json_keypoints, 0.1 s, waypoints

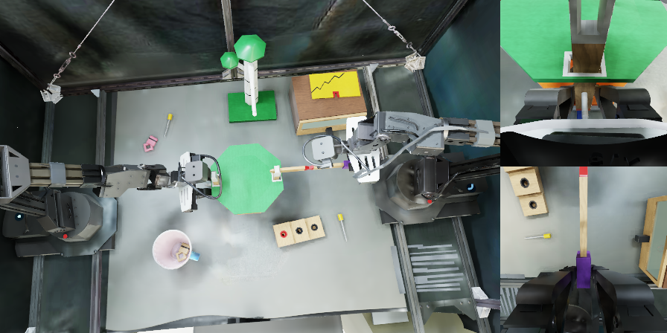R 43 -272 200, -1 1 -100, 100 -1 -1, 16. L 45 67 96, -4 -80 -60, -100 2 3, 20. Camera -184 -12 1019, 28 -1 -96, -9 -100 -1
{"right": {"points": [44.0, -274.0, 320.1, 24.9, -272.3, 200.3, 60.4, -272.7, 199.9]}, "left": {"points": [49.0, 162.5, 168.3, 24.7, 67.2, 96.9, 64.4, 66.3, 95.5]}}

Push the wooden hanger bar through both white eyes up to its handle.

{"right": {"points": [44.5, -267.6, 319.8, 33.2, -264.7, 200.0, 53.2, -265.0, 199.8]}, "left": {"points": [49.3, 163.1, 166.8, 35.4, 67.7, 94.5, 55.4, 67.3, 94.0]}}
